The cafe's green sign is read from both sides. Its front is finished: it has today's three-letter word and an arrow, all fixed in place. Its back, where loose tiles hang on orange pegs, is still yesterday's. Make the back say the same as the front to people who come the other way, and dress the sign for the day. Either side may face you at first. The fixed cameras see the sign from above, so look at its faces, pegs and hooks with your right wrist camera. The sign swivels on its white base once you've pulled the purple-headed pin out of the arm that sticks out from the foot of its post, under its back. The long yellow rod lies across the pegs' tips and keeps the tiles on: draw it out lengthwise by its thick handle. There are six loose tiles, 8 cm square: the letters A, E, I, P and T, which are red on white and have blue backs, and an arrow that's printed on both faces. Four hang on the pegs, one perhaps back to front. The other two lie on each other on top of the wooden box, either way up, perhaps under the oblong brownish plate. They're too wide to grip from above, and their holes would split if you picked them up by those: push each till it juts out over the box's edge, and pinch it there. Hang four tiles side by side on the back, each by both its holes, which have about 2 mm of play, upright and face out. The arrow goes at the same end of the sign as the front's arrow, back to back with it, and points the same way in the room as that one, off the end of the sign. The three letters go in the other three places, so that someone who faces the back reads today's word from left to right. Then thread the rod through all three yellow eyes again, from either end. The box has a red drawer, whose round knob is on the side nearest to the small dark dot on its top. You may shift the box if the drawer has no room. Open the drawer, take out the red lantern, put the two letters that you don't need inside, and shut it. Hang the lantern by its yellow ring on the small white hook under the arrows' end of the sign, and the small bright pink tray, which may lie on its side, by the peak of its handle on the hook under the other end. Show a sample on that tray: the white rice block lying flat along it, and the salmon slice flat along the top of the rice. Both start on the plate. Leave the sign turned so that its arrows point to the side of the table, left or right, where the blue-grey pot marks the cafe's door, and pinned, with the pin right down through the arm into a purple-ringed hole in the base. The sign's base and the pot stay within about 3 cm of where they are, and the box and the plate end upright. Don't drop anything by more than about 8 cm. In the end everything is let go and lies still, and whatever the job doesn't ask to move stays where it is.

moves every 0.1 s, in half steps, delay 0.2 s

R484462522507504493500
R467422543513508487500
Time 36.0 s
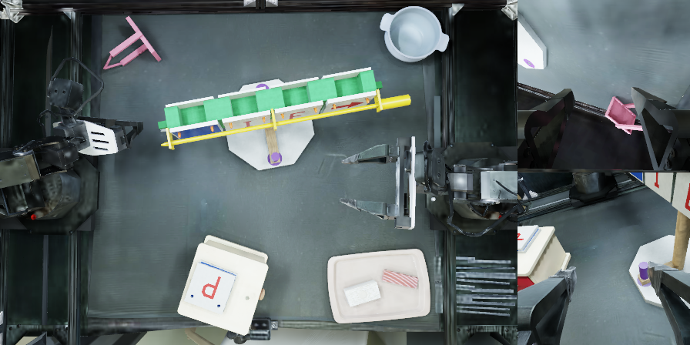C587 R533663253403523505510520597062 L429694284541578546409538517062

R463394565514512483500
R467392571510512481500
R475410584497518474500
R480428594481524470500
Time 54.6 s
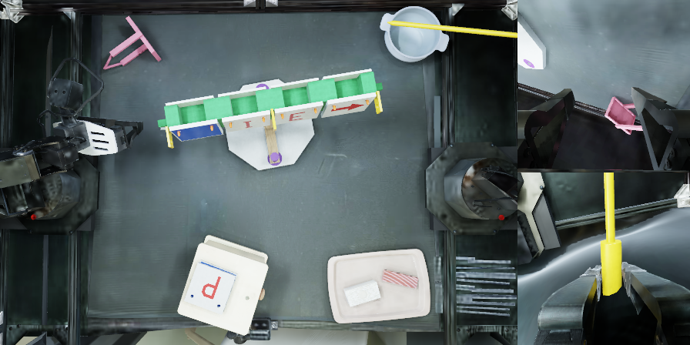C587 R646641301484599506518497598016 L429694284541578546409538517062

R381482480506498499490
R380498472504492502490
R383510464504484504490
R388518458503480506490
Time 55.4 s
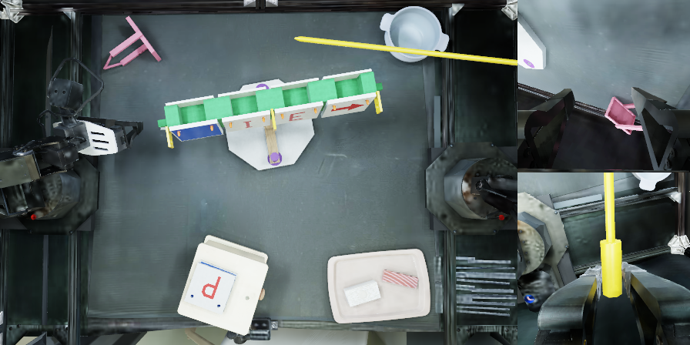C587 R607635291485598515513486598016 L429694284541578546409538517062

R419546447501472510490
R423550448499474512490
R431560451495482510490
R436568453491488509490
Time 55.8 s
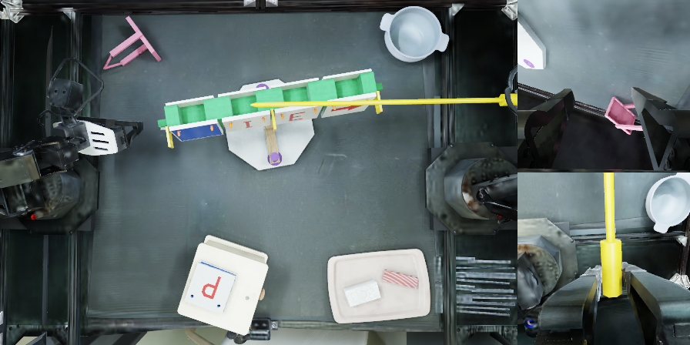C587 R592640281476596515498484599016 L429694284541578546409538517062

R443582452485496505490
R447592452484502500490
R453602451484508496490
R457608449484508494490
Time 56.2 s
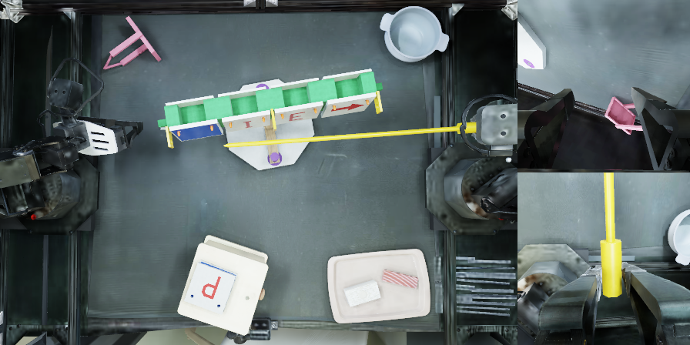C587 R583649274471595511494487599016 L429694284541578546409538517062

R461614450487508493490
R465614450489508493490
R467616448493504491490
R469616447495502491490
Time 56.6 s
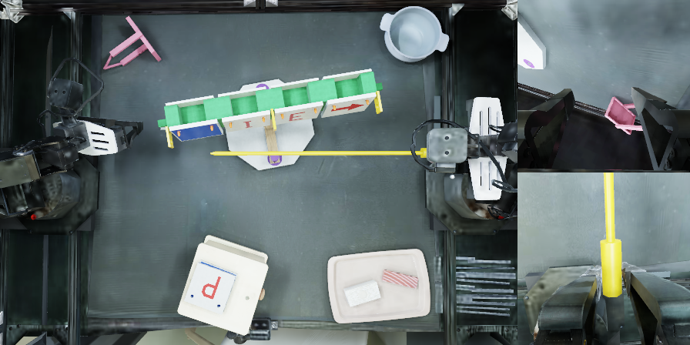C587 R574668264473596503501497600016 L429694284541578546409538517062

R472614443497498494490
R476612439498494496490
R485606448500494498490
R492602459500492498490
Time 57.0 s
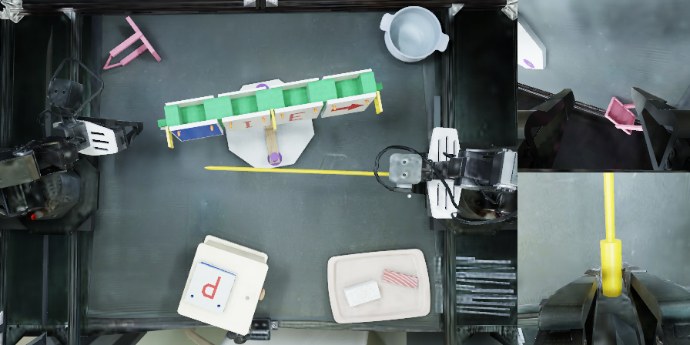C587 R569687255475597501504500600016 L429694284541578546409538517062

R498594478
R503590490
R506576497
R508566499
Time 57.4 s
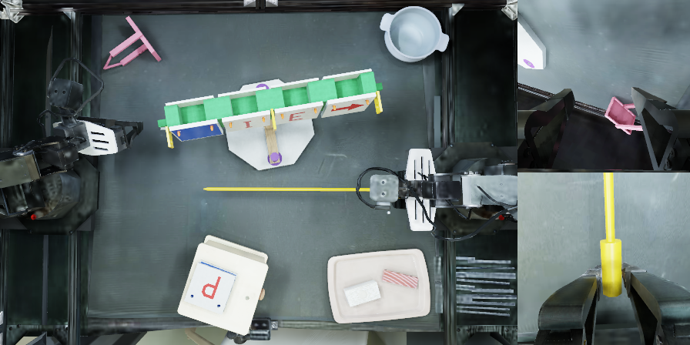C587 R566703248475597500501501600016 L429694284541578546409538517062

R508554499
R510546497
R510532497
R512520499
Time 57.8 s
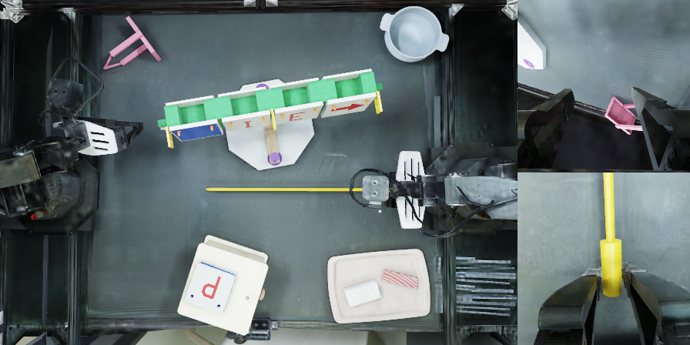C587 R566712248475597500501501600016 L429694284541578546409538517062

R510510497
R512510497
R510510497
R510510497
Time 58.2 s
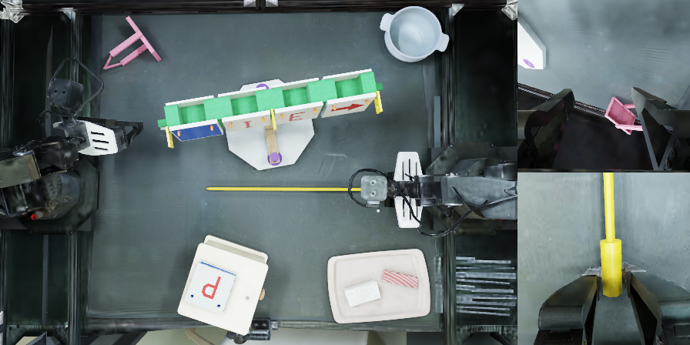C587 R566714248475597500502500600016 L429694284541578546409538517062

R510510497
R510508497
R510508497
R510508497
R510510497
R510510497
R508506499
R508506499
R508506499
R508506499
R508506499
R508506499
R508506499
R508506499
R508506499
R508506499
R508506499
R508506499
R508506499
R508506499500500498524
R508506499500500498524
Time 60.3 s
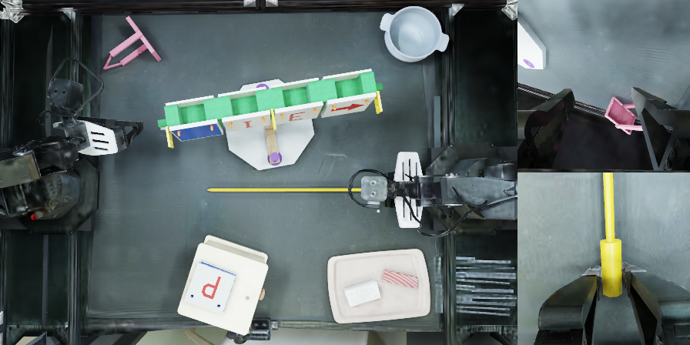C587 R566715248475597500501500600016 L429694284541578546409538517062

R508506499500500498519
R508506499
R508506499
R508506499
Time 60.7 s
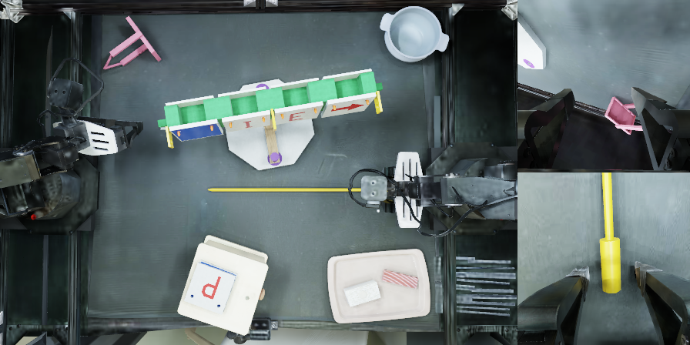C587 R566715248476597500502500600039 L429694284541578546409538517062

R508506499
R508506499
R506504499
R502474498
R500444498
R485426490500502500500
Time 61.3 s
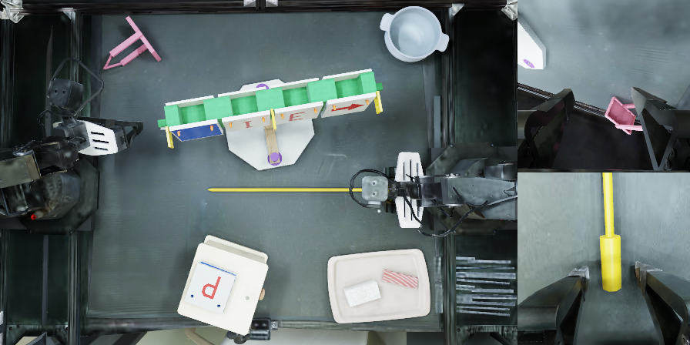C587 R567715248476597500501500600039 L429694284541578546409538517062

R468422481498504502500
R431440449498512502500
R401456423498518504500
R385470404503514508506
